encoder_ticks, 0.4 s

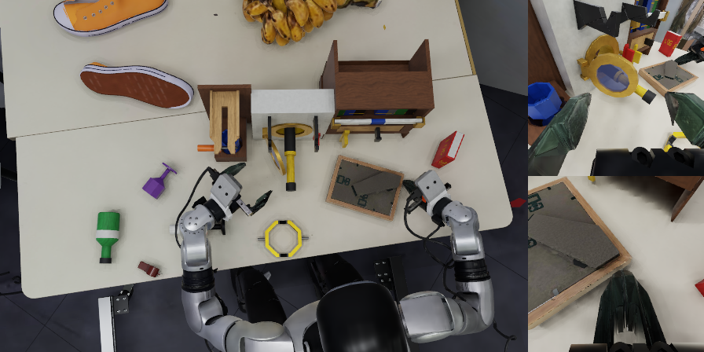R joints 6 -45 -18 -14 22 39 42, 262 -261 20, 68 34 -65, 45 -89 1, 0. L joints -27 40 2 -4 -30 36 -56, 330 94 119, 45 -85 -28, -86 -50 12, 82. Camera 140 118 1106, 19 -4 -98, -21 -98 0
2112,1535,1849,1892,2300,2489,2525,0,1741,2501,2067,1998,1711,2463,1409,82

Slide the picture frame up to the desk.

2074,1543,1878,1887,2298,2521,2502,0,1741,2501,2067,1998,1711,2463,1409,82
